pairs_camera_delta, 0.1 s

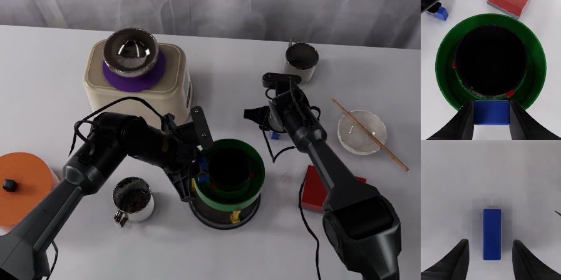R 159 -40 1040, 5 10 99, 99 13 -7, 38. L -22 45 828, 50 25 83, 26 87 -42, 29. Camera 981, 0 -44 -90

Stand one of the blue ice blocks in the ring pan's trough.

R: grip=-1 | L: position x=-1 y=+3 z=+5 rotation rx=+0.0 ry=-0.2 rz=-0.4 grip=-29
